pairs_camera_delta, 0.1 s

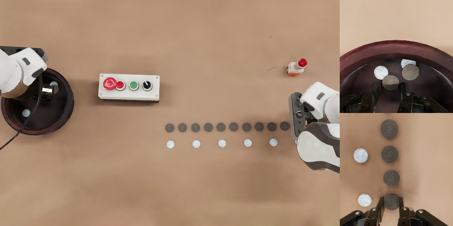R 403 38 890, -2 18 98, -2 -98 18, 28. L -391 -49 877, -2 18 98, 100 4 2, 38. Camera 892, 2 -18 -98

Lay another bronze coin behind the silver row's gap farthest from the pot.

R: position x=+0 y=+0 z=-1 rotation rx=-0.1 ry=+0.0 rz=-0.1 grip=-24 | L: position x=+0 y=+0 z=+0 rotation rx=-0.1 ry=+0.0 rz=+0.0 grip=-3
